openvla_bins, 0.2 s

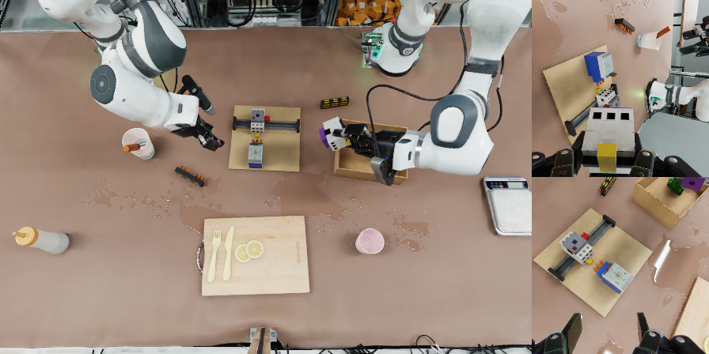R -142 -112 890, 45 17 88, 56 71 -43, 58. L 209 -112 899, -76 -21 61, -49 -43 -76, 45. Camera 1056, -1 -34 -94

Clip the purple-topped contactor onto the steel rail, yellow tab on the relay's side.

165 133 116 152 164 122 174 114 130 118 126 87 132 15
